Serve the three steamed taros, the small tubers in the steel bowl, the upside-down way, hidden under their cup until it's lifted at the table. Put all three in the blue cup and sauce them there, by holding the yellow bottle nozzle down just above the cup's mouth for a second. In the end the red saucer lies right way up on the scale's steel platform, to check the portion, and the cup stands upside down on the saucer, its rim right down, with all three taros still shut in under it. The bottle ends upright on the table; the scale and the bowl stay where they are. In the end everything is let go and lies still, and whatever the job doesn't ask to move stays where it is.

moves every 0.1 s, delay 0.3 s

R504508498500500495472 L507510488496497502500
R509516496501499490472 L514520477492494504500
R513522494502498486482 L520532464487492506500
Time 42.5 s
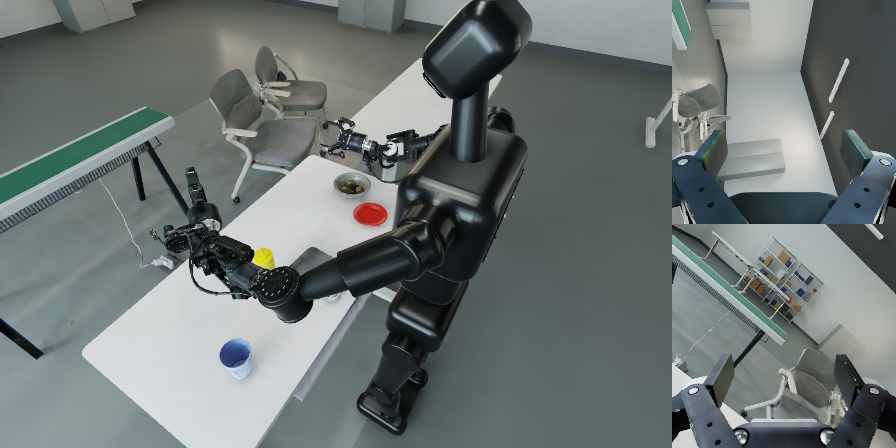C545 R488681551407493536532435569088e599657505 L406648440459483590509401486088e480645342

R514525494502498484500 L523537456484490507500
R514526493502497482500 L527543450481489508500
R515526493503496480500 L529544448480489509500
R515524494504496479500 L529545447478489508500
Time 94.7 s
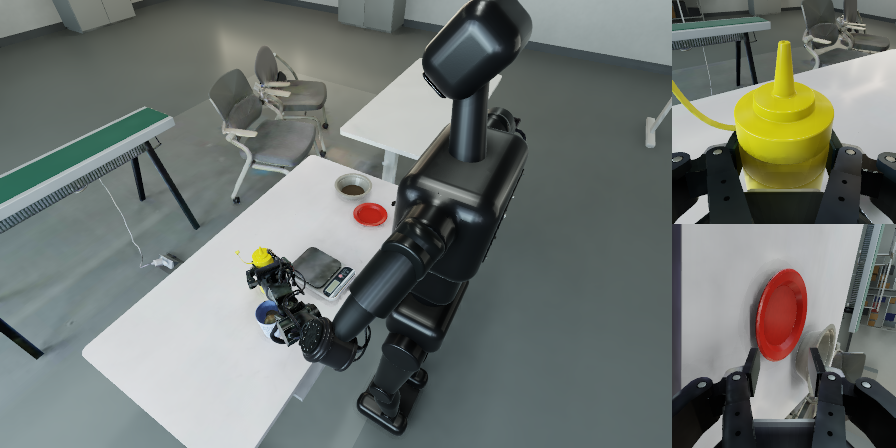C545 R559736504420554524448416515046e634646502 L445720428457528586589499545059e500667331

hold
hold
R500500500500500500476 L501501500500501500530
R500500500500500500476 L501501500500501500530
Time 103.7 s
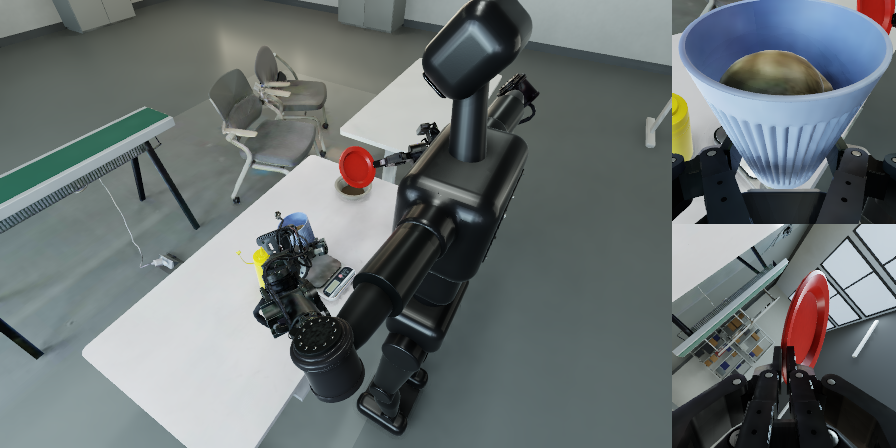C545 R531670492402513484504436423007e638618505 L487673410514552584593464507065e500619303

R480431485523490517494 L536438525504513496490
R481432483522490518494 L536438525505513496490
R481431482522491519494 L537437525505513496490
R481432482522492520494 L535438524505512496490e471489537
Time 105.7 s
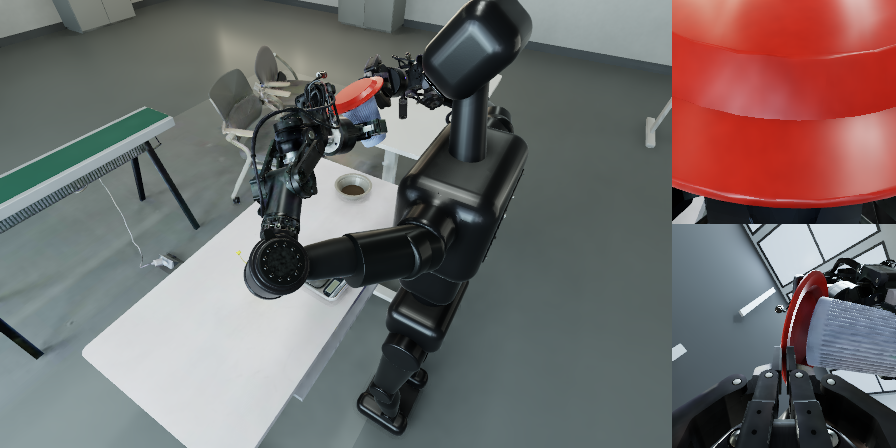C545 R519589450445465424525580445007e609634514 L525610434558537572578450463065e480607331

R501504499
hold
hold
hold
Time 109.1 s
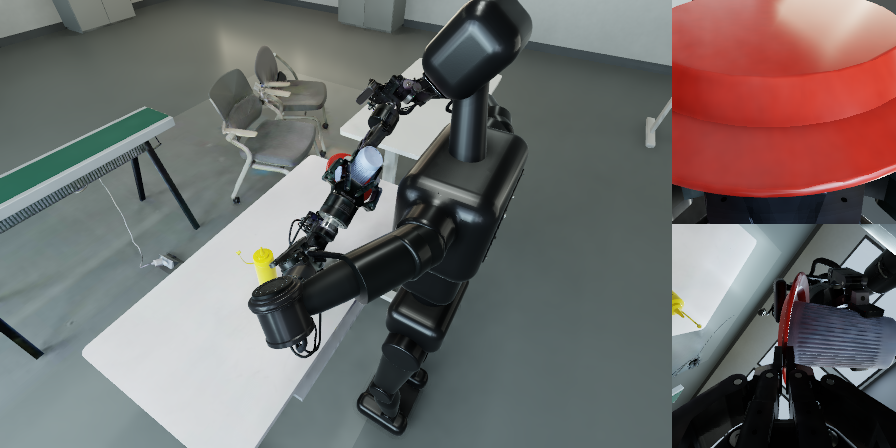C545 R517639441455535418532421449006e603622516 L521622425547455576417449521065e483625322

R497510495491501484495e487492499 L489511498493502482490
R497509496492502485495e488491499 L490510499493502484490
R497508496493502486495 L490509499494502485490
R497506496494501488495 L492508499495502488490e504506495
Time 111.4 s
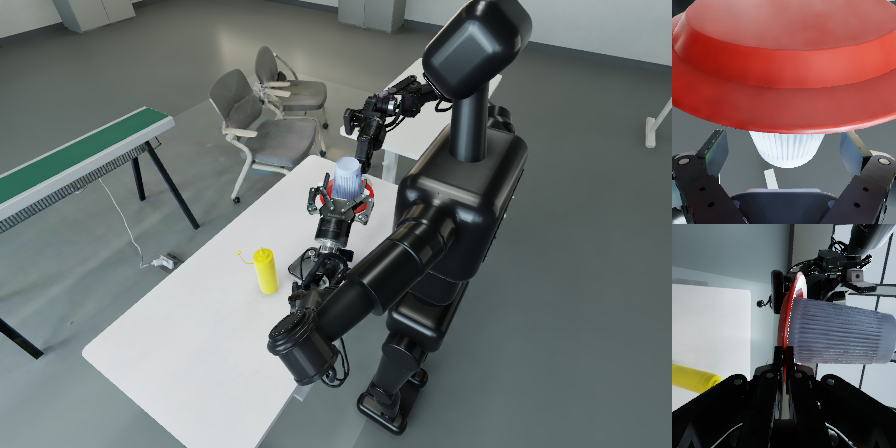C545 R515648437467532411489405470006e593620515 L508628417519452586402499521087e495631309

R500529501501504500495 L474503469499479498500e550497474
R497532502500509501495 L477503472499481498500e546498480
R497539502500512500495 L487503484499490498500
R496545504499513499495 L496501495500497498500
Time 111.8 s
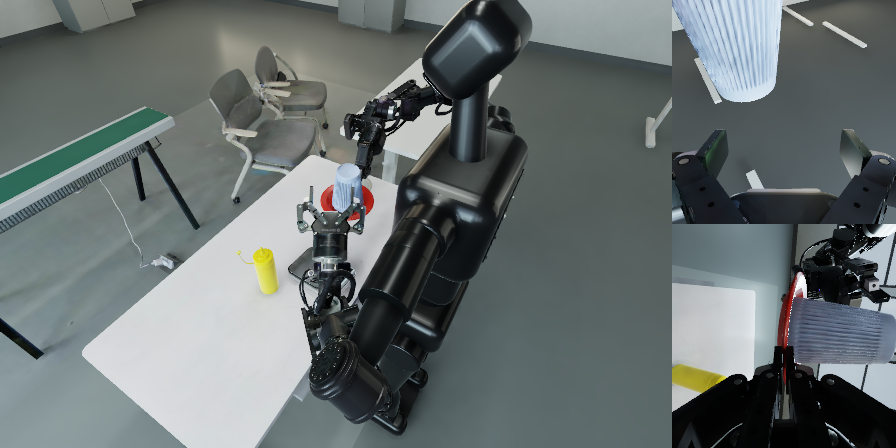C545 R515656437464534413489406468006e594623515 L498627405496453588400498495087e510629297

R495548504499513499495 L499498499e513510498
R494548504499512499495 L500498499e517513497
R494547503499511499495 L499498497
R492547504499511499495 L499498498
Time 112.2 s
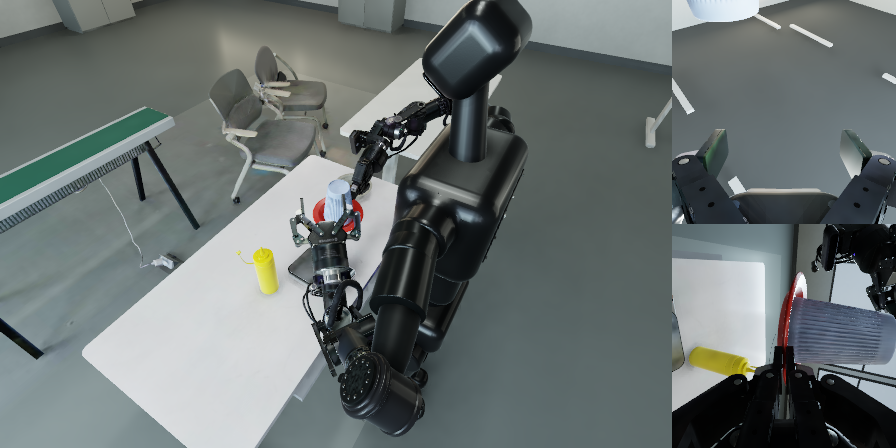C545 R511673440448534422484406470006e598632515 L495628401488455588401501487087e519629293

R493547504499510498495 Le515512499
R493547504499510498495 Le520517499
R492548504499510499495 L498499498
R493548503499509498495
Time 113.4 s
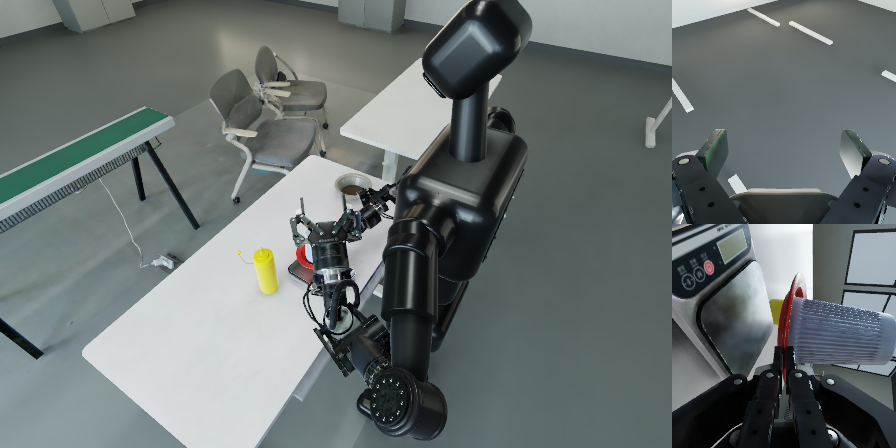C545 R500728448419535452470406482006e596665498 L495628401487453587401501486087e530638293

R501513497 Le508507501
R501510497
R502509497
R502509497
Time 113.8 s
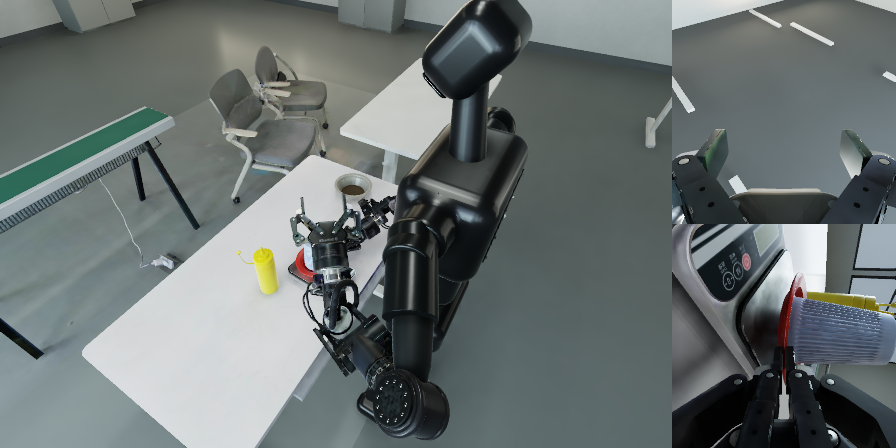C545 R499736448417535456469406483006e594670492 L495628401487453588401501486087e531639293

R502507497
R503505498
R503503498
R503503498
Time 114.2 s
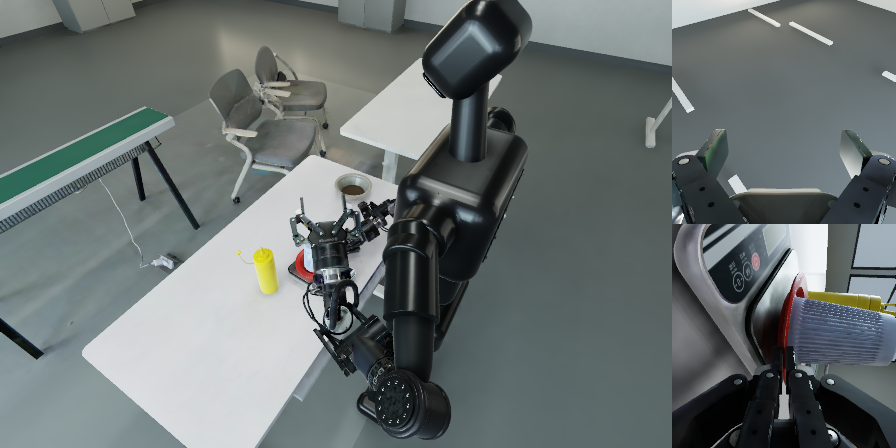C545 R499739448417535456470406484006e593671491 L495628401487453588401501486087e531640293

R503503498
R503503498
R503503498
R502502499
hold
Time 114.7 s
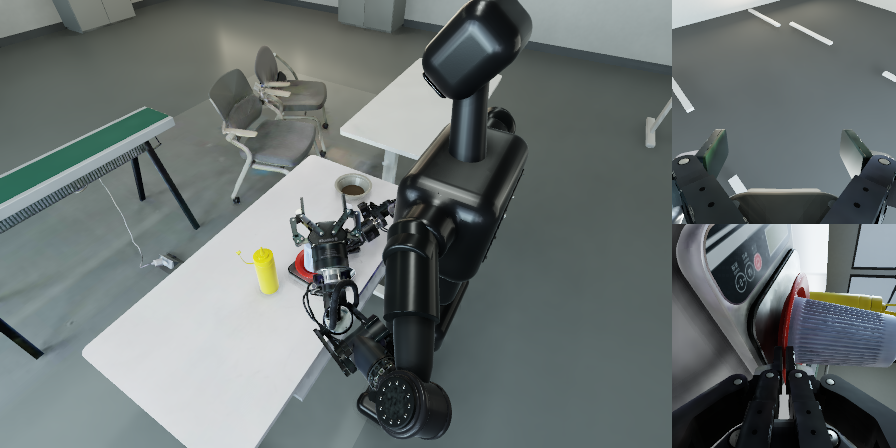C545 R499739448417535456469406483006e593671490 L495628401487453588401501486087e532640293

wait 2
R500501500500500500514
R500501500500500500511
R499499500500501500508
R499498500
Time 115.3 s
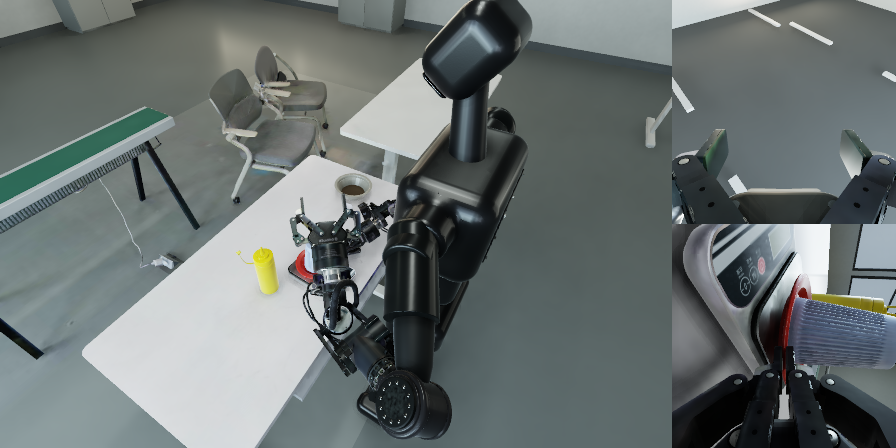C545 R500740447418536456469407483007e593671490 L495628401487453588401501486087e532640293

hold
hold
R504498504 L484497504500499500500
R510496506 L468494509500497500500
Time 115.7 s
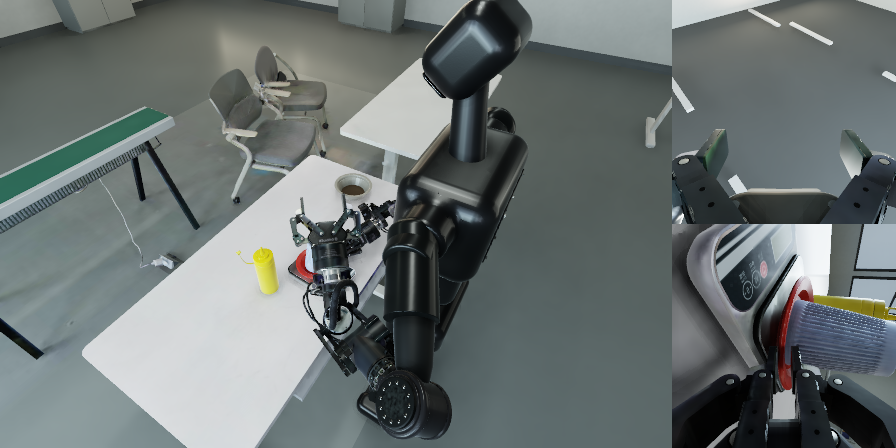C545 R500740447418536456469407483015e593671490 L495628401487453588401501486087e531640294

R513495507 L455490513500496501500
R513495507 L449489515500496501500
R516489509 L446487516501496502500
R520484511 L446486517501496502500
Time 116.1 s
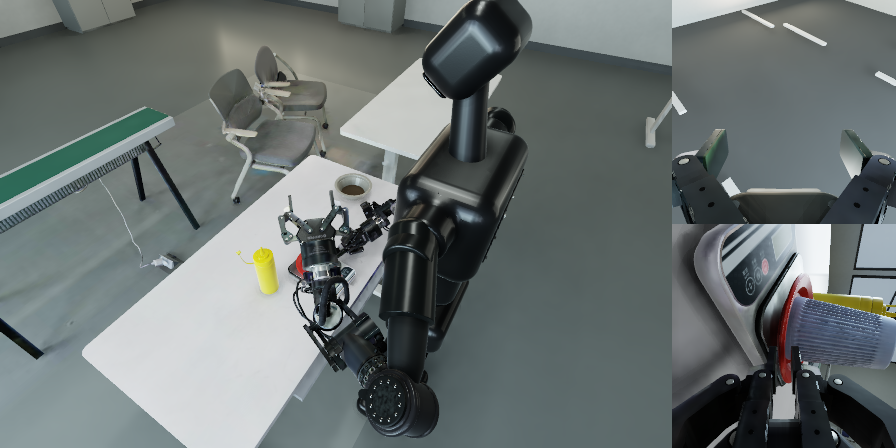C545 R503738449417536456469407483015e596670493 L483626403483454587402502482087e524643296

R526478515 L445485517501496502500
R531474516e535478518 L445485516501496502500e463507526
R528477515e532480514 L448485515501496501500e466505526
R523481513 L452486515501496501500
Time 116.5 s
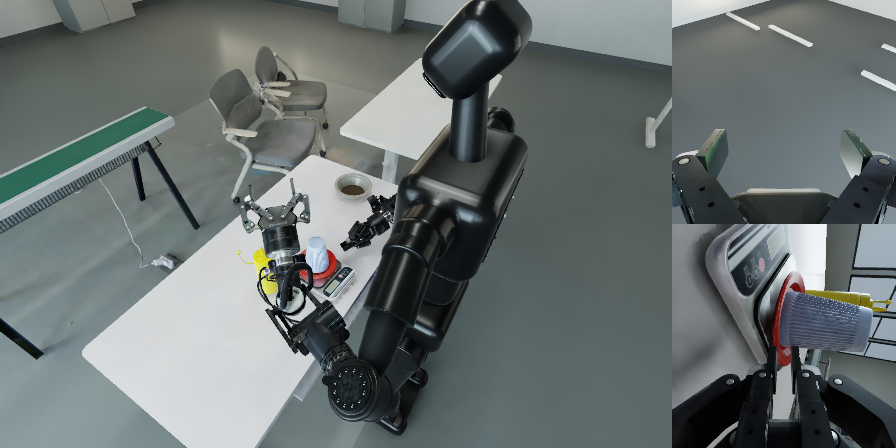C545 R511732453417535456469406483015e604665498 L460623410478455586403502476087e510649304

R513490507 L462488512501497501500
R504497503 L471490510501498501500
L486494506
R500498499 L496497503
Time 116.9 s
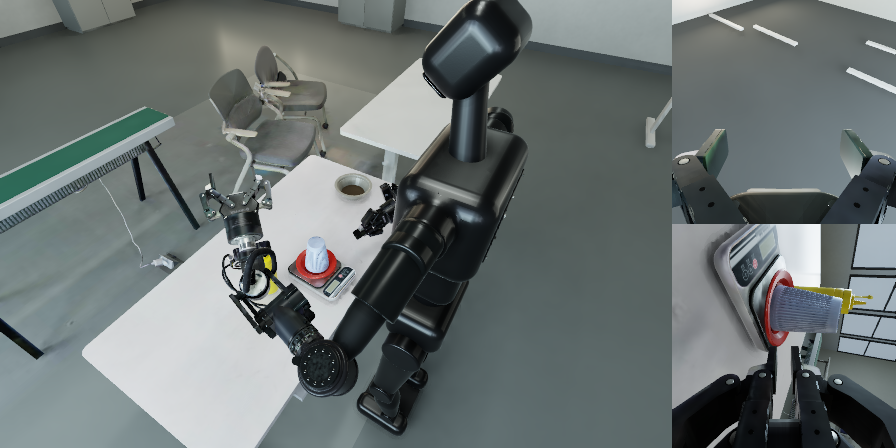C545 R520725458417536457468407483015e613658503 L440619415473454585404501470087e499651313

R500498499 L501499501
hold
hold
hold
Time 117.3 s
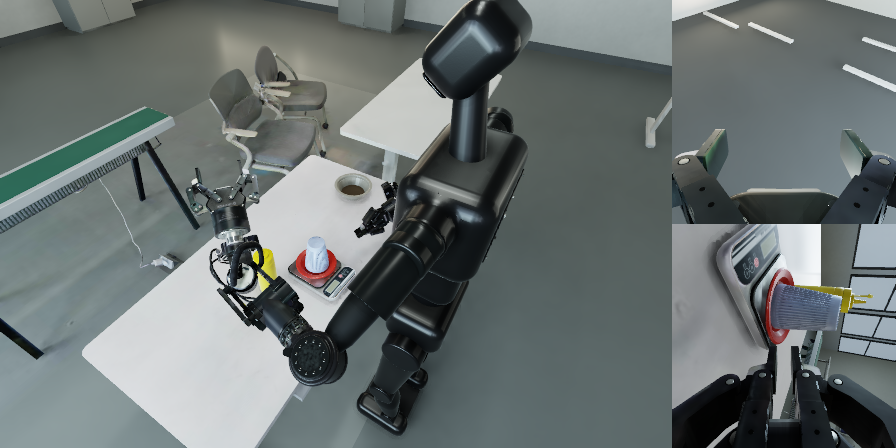C545 R520724458417536456468407483015e613658503 L436618416472453584405501470087e496652317

R500500500500499500540
R500500500500499500540
R499500501500500500540
R500500500500500500540
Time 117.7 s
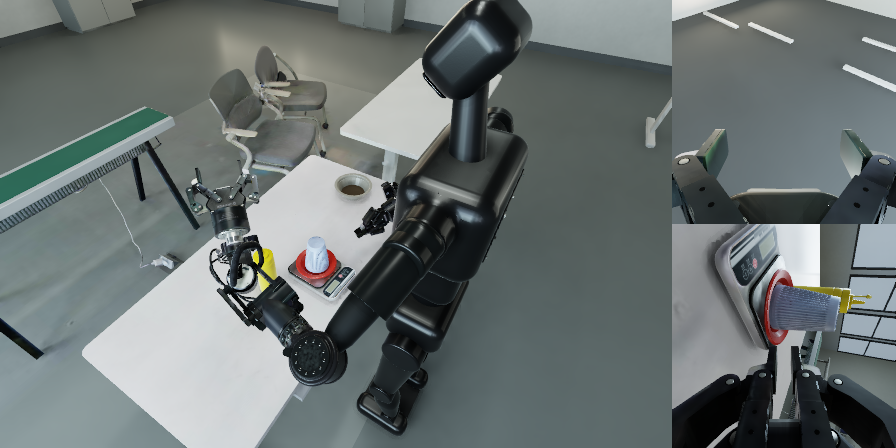C545 R520724458418536456468407483027e613658504 L436618416473454584405501470087e496652317

R500500500500500500529
R500501500500500500514
hold
hold
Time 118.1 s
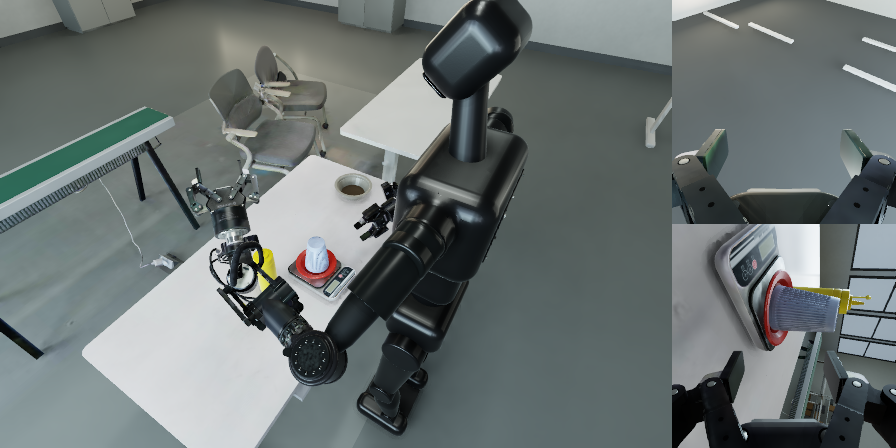C545 R520724458418536456469407483085e613658504 L436618416473453584405501470087e496652317

hold
hold
hold
hold
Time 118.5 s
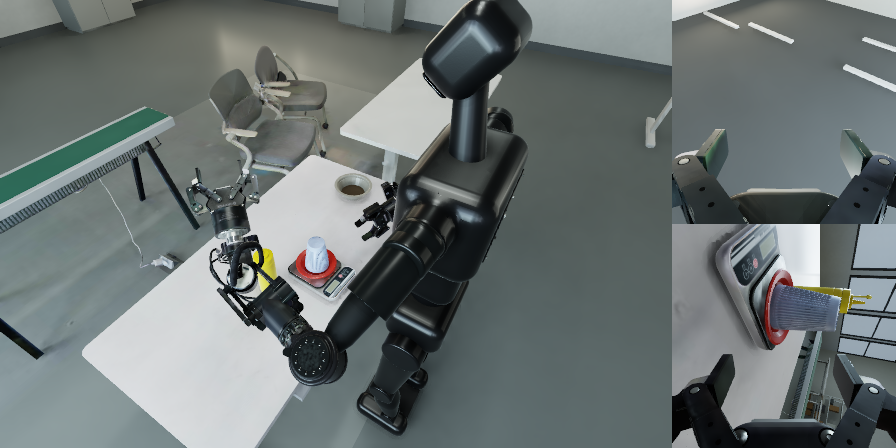C545 R520724458418536456469407483087e613658504 L436618416473453584405501470087e496652317

hold
hold
hold
hold
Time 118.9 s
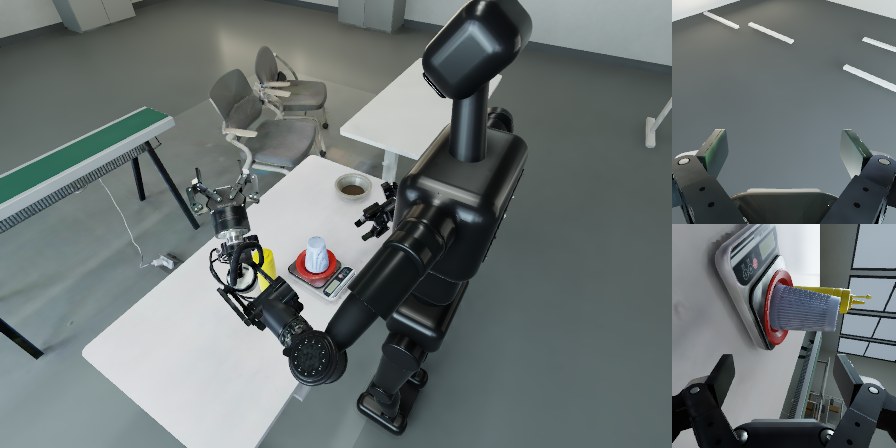C545 R520724458418536456469407483087e613658504 L436618416473453584405501470087e496652317

hold
hold
hold
hold
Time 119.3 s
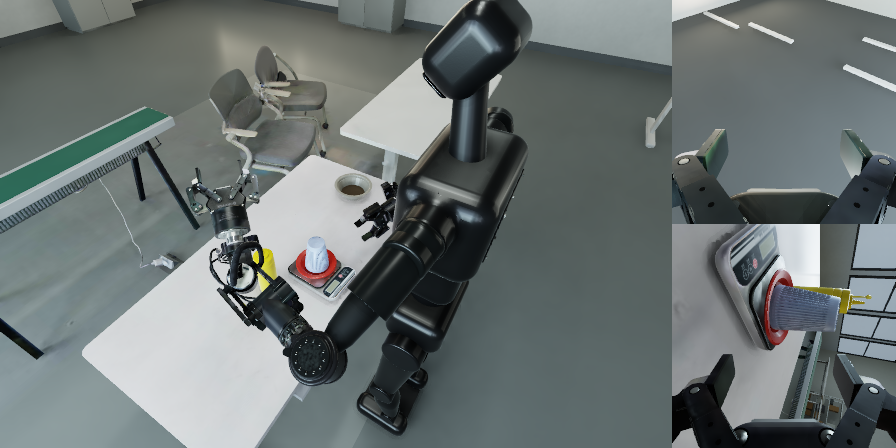C545 R520724458418536456469407483087e613658504 L436618416473453584405501470087e496652317

hold
hold
hold
hold
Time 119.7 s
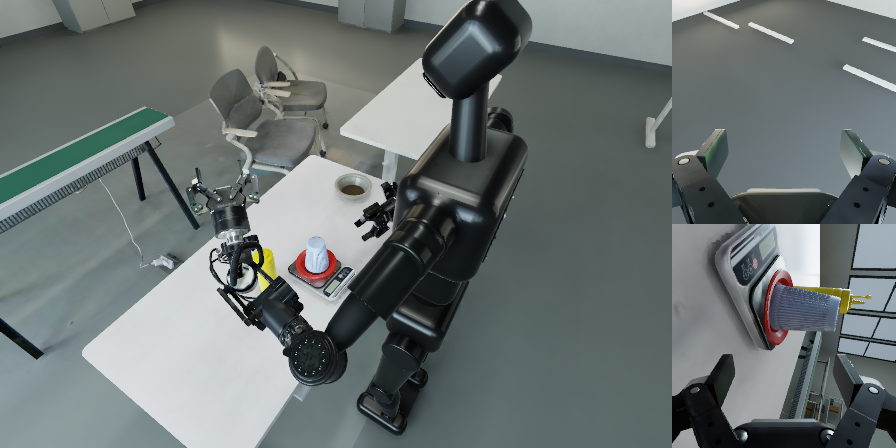C545 R520724458418536456469407483087e613658504 L436618416473453584405501470087e496652317

done
